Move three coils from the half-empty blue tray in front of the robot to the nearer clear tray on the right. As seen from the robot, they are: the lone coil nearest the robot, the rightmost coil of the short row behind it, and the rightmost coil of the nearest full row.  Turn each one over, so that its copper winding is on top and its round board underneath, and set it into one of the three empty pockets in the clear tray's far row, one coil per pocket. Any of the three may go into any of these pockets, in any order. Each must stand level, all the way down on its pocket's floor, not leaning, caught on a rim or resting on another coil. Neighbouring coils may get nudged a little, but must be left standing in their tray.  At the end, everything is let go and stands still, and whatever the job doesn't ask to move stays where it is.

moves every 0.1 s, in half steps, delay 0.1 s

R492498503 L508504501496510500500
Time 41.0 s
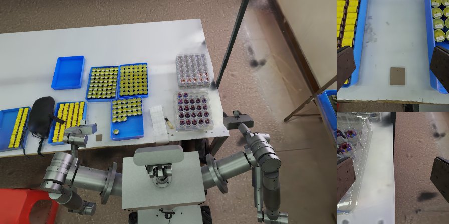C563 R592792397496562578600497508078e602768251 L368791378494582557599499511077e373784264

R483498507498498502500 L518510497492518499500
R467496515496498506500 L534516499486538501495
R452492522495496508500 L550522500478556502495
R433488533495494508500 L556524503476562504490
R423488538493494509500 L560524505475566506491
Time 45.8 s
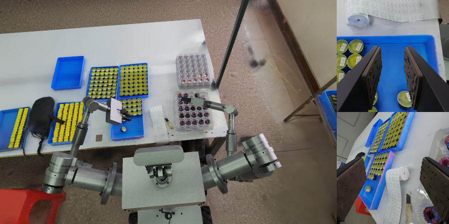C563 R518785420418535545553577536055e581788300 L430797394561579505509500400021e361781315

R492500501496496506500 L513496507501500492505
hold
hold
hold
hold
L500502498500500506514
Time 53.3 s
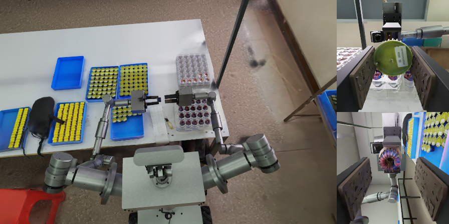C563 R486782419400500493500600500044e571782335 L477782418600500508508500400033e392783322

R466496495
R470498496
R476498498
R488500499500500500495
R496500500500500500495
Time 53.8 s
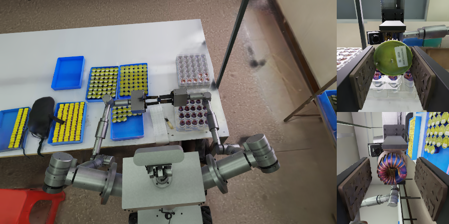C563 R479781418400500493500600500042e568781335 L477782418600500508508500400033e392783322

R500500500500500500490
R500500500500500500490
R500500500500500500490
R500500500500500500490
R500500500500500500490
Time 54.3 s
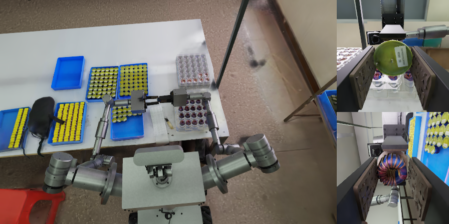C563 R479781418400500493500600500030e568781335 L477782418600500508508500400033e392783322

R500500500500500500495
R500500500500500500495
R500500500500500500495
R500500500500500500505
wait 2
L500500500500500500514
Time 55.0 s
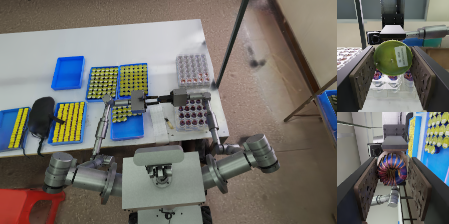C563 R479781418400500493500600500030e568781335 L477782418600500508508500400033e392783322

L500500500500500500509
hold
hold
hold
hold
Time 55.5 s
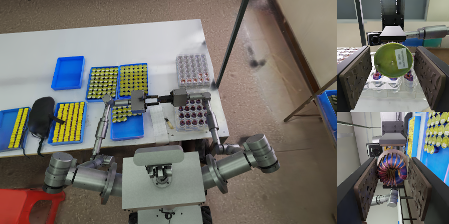C563 R479782418400501492501600500030e568781335 L477782418600500508508500400042e391783322

hold
R516500501 L488500499
R532500503 L474500498
R555502510522500482500 L451510488507500519500
R573504516543498463500 L432520478513500535500
R573506518552492456500 L426526474520504550500
R569504520554488452500 L424534470521506560500
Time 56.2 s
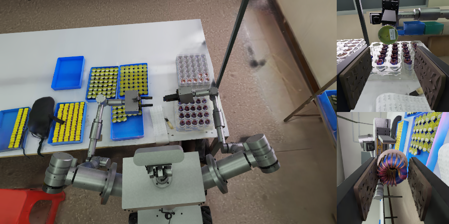C563 R491782420402519493517596520030e576781338 L465784416598517508507508401042e384783320

R565506519552482452500 L426536470521510560500
R566506523550478452500 L430534468521514560500
R562508527548472450500 L430534470519516562500
R562510529546470450500 L432532470517518560500
R561512535542466451500 L434530473514518555500
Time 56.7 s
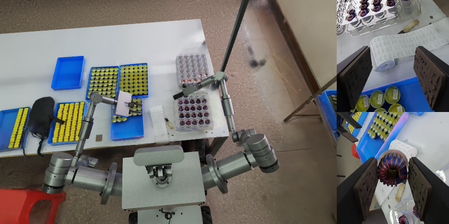C563 R508784426423564493544560567030e591774353 L446793407575566506485525404042e368780323

R561516539540462449500 L436530475512520555500
R557520545534458449500 L442532477510520551500
R556526549528456448500 L445532482508520549500
R556528551524456450500 L449532484504520545500
R552530552520456451500 L453534486503520542500
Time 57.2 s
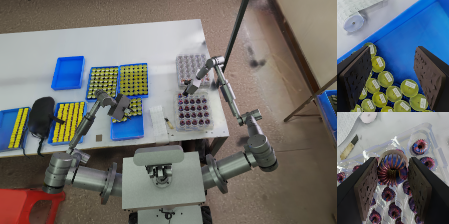C563 R523790437463593496528515595029e597759371 L430802401536593503456519412042e359773331

R548534552514460455500 L454538494501516538500
R542538546509464459500 L460540499501514534500
R528546530504476472500 L469542506500512526500
R515554515503486484500 L479542512499508518500
R507544507501494492500e483518489 L485532511499506512500
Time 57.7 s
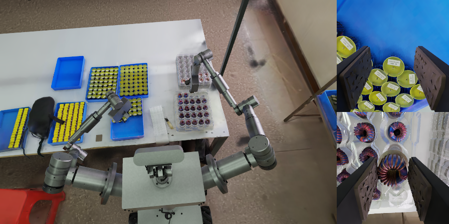C563 R534801448498600500499500600029e592748381 L420813400506600501441504420042e358768337

R502530500e485518487 L491522507499504508500
R498518498 L496510504
R500504500
hold
hold
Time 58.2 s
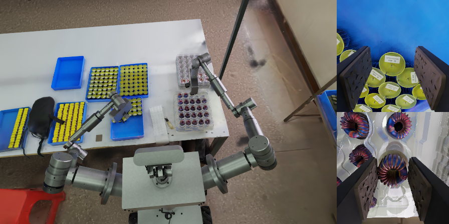C563 R535807448501600500497500600029e590751379 L418817401501600500439500421042e358767338

R500510502 L500512502
R500518504 L498524504
R500522504 L498528502
R500524502 L500530502
R500522500 L496524504
R500520500 L492516505
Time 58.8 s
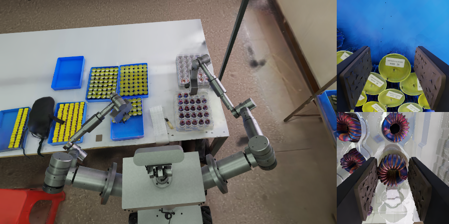C563 R535811449500600500497500600029e589752379 L417822403501600501439501421042e358768337

R500518500e489514489 L492508505
R500516500e489516487 L491502507
R500508500500500500514 L494500505500500500495
R500502500500498500507 L498500502500500500495
L500500500500500500490
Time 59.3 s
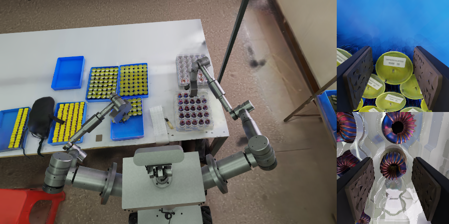C563 R535815448501600500496500600038e587754377 L416824404501600500439501421039e357768337

L500500500500500500490
L500500500500500500490
L500500500500500500495
L500500500500500500495
R498484500500502502500 L502490498500500498495
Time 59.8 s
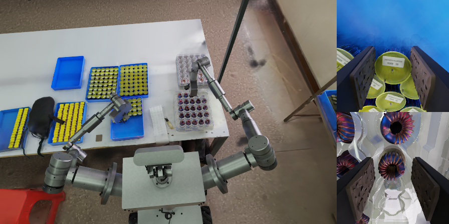C563 R535815449500600500496500600037e587754377 L416824404501600500439501421033e357768337

R498468498500504504500 L504480496500500498505
R491436489499512512505 L506456496500500494500
R485406485498520520505 L510434495501500490500
R476418472493534534500 L534426501502490474500
R465432463488546547500 L556424506501482458500
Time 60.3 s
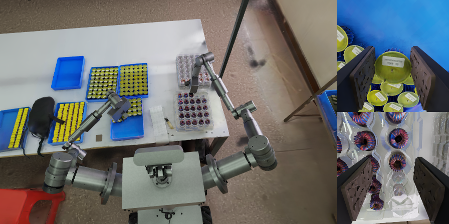C563 R531800446488599499509502600041e590754376 L418814403508600501440505420033e357768337

R463454457482546551500e504556448 L567436511498480450500
R465470457478546550500e495562437 L573448518496476446500
R463478457472544552500 L575456518494476445500
R464486455468540552500 L573462518490478447500
R459484459464538549500 L573466520488478447500
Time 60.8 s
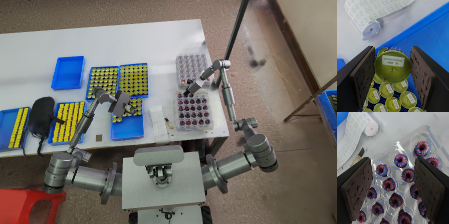C563 R521789435443582496542534584041e590768362 L437797407553585505466527410033e361774331

R457486458460536549500 L573468520486480445500
R453488460456532551500 L575470520483482442500
R451488464454528550500 L575472520482484444500
R444490467450524548500 L575470520480486444500
R442492471448520548500 L574472522478488446500
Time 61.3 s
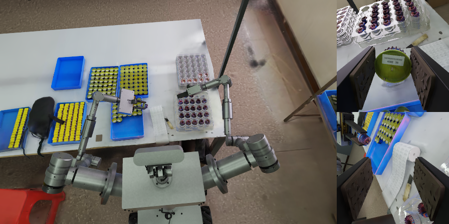C563 R509785425411545493537580547041e581778345 L456789413587548507496522403033e374781323

R438494477448514548500 L568474522480492448500
R434496479448508546500 L565474517482494450500
R429496482459504535500 L553476514483496461500
R431496486472502524500 L541482511486498469500
R448496492487500513500 L527488508492500479500
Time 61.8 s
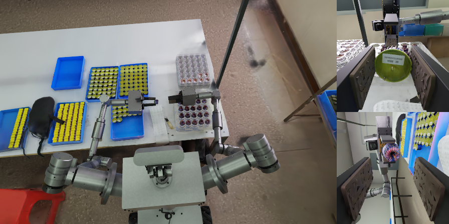C563 R492784419400505492504600504041e567780335 L473784417599508508508503400033e388783321

R466498495 L518492505495500488500
R486500499 L508496503498500494500
R496500500
hold
hold
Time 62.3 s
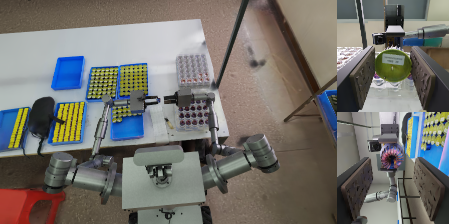C563 R486783418400500492500600500041e563780334 L476782419600500508508500400033e391783322

hold
R488500501
R474498502
R470496500
R472498500
R476500498
R478500498
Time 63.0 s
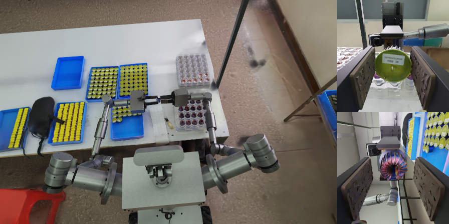C563 R480783419400500493500600500041e561779334 L476782419600500508508500400033e391783322

R488500499500500500495
R498500500500500500495
R500500500500500500490
R500500500500500500490
R500500500500500500490
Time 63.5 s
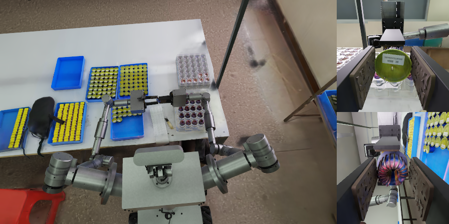C563 R478783419400500492500600500031e560779334 L476782419600500508508500400033e391783322

R500500500500500500495
R500500500500500500490
R500500500500500500495
R500500500500500500495
R500500500500500500495
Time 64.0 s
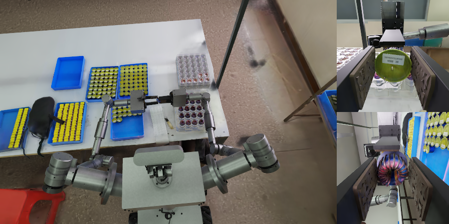C563 R478783419400500492500600500030e560779334 L476782419600500508508500400033e391783322

R500500500500500500505
hold
hold
L502500500500500500514
L500500500500500500511
hold
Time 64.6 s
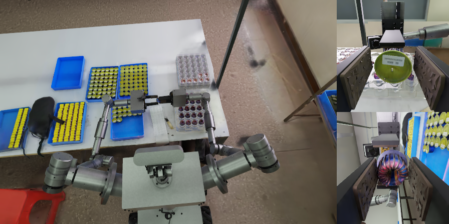C563 R478783419400500492500600500030e560779334 L476782419600500508508500400043e391783322

hold
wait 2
R516500501 L490500499
R532500503 L478500498
R559502509522500482500 L462510497499500516500
R583504517541498463500 L450520496495500532500
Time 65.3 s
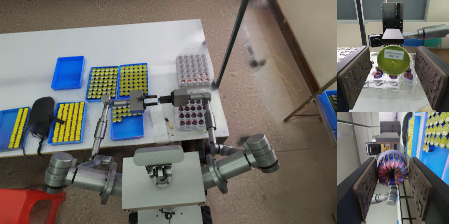C563 R481783419400503492503600503030e562779335 L473782418600502508508500400044e389783322

R587506519550492456500 L450528496496500548500
R585506521554488452500 L456532494495500558500
R582506523552482452500 L460534497495500560500
R580504523552478452500 L464534497497500560500
R578506526548474452500 L466532497497500560500
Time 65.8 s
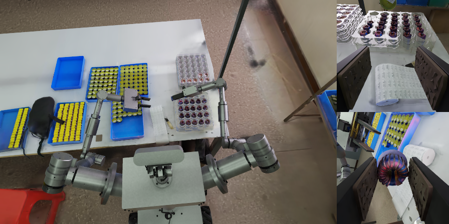C563 R504785424412547493537578549030e578778344 L462790417588548507509498400044e377780327

R576510528544470449500 L468530495495500560500
R575510536542466449500 L468528497496500556500
R573512540538462449500 L468528497498502554500
R573516546534458451500 L470530500498500552500
R570520550530456448500 L472528500496500548500
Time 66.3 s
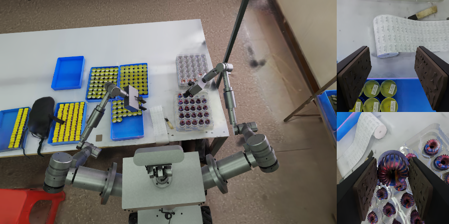C563 R524788432445583495539531587030e592768361 L453798416551586504510499400044e374771341

R566524551524458450500 L472532498496500544500
R562526553518458451500 L474532498499500542500
R558528549514460455500 L476536498497500536500
R553532544509462459500 L478540498497500532500
R534540531506474472500 L480540498498500526500
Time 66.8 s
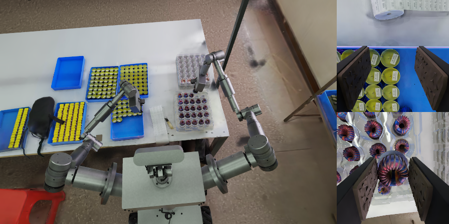C563 R541796445488599499506502600030e596755375 L445808416514599502511500401044e378764350

R519552518501486484500 L484542497499500518500
R507542509501494492500 L488530499499500510500
R502530502 L492520499500500506500
R500514500 L496510500
hold
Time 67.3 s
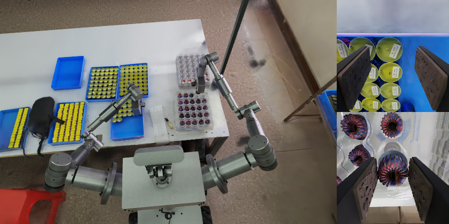C563 R545805449500600500497500600030e595753377 L441815415501600501511501401044e381763351

hold
hold
R500516498 L501512492
R500530498 L501524486
R500534496 L499528486
R500532498 L499526490
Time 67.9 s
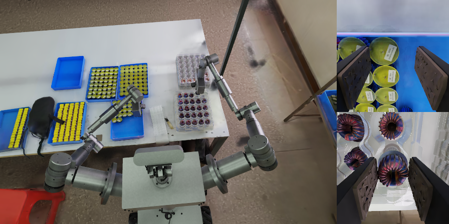C563 R545809449500600500497500600030e595754376 L441819414500600500511500401044e381765349

R500528500 L498522494
R500526500 L500518498
R500514500500500500514 L501510492
R500504500500500500506 L501502484
L502502476
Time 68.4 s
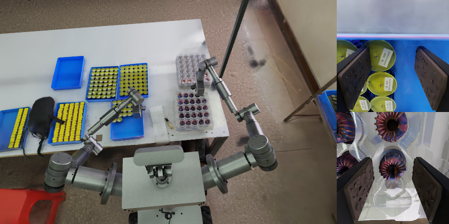C563 R545815449500600500497500600039e594756375 L441822413501600502511502401044e380767347

Re490506495 L502502472
Re490506495 L500502474
L500504474
R500486500 L502504476
R500472498 L502504478
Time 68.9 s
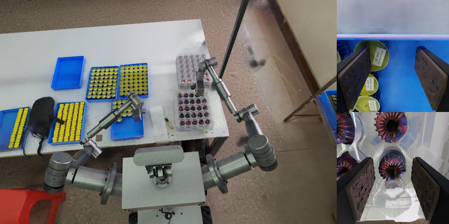C563 R545815449500600500497500600037e593757374 L441822407501600503511502401044e379769344

R500460500500500500505 L499492490
R502450502500500500505 L498480500
R500460502 L498484520
R500474502 L499492536
R500486502 L499496534
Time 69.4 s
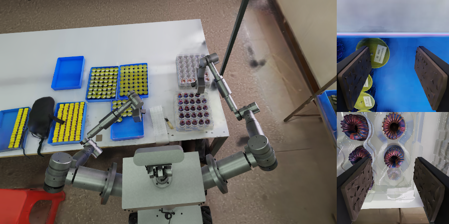C563 R545806448500600500496500600041e594754376 L441821406501600500511500401044e379769344

Re486508495 L500498528
Re487508493 L501498514
L500498504
hold
hold
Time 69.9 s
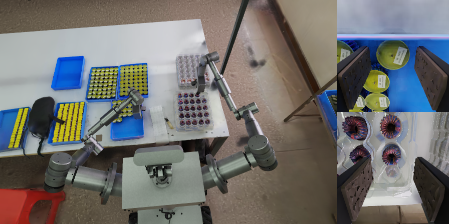C563 R545804449500600501497499600041e592754376 L441821411501600500511500401044e380767347

L502510496
L503520492
L502522496
L500524498
L500514500500500500495
L500504500500500500495
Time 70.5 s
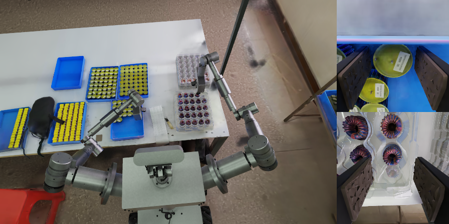C563 R545804449500600501497499600041e592754376 L441825411501600501511501401042e380768346

L500500500500500500490
L500500500500500500490
L500500500500500500490
L500500500500500500490
L500500500500500500490
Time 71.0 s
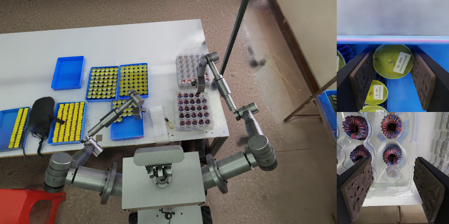C563 R545804449500600501497499600041e592754376 L441825411501600501511501401033e380768345

L500500500500500500505
hold
R496484496500504504500 L500488500
R495468494499508508500 L500478500500500498500
R474454480496526526500 L502452500501500492500
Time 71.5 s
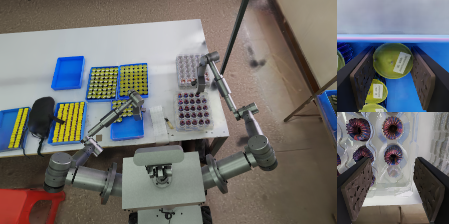C563 R545802448498600500498500600041e592755375 L441824410501600500511500401033e380768345

R453446466490542543500 L502430500501500488500
R443456457486546551500 L518420505503500468500
R439466455480548553500 L535416509504500450500
R437472455474546552500e468554443 L541428511504500444500
R437476455470544554500e459556435 L545444512505500440500
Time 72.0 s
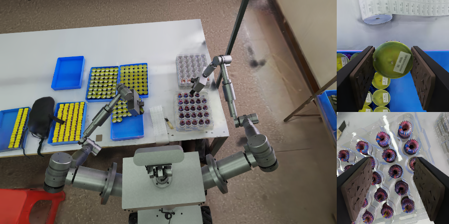C563 R531790439457590497535520592041e591764367 L447805412529596502510499400033e376769343

R437478457466542553500 L547456512505500440500
R435480457462540551500 L545460512505498440500
R433480458456536553500 L549462510505498438500
R433482460452530552500 L545466512503500438500
R432486466450524550500 L547468510503500440500
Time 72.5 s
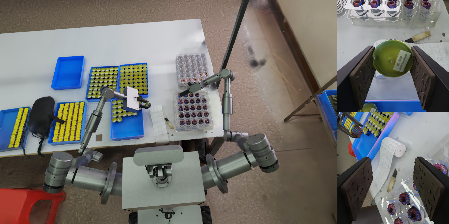C563 R514783428418557494543568559041e578775350 L460792415577564507509500400033e376778331

R428488468448522552500 L547468510505498440500
R430492472444516550500 L547470510505500442500
R430494478444512550500 L543472512502500446500
R425494482457506539500 L535474509502500456500
R427496486470502528500 L528480506501500466500
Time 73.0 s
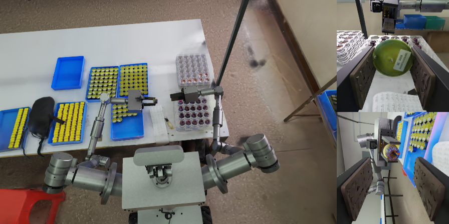C563 R495781421401511492510599511041e563778337 L472785418598516508508500400033e385783322

R447500490483500515500 L520486504502500476500
R464498495 L512492501501500486500
R484498499e506504496 L506496500
Re512506499
hold
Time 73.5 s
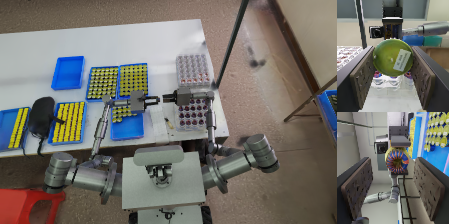C563 R484780419400500492500600501041e557777335 L476782418600501508508499400033e390783322

hold
hold
hold
hold
R490504499
R480508498
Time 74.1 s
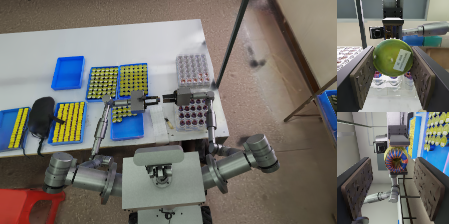C563 R484780419400500492500600500041e558778335 L476782418600501508508499400033e390783322

R474506498
R472502498
R476500498
R482500497e506504496
R490500499500500500495e510506497
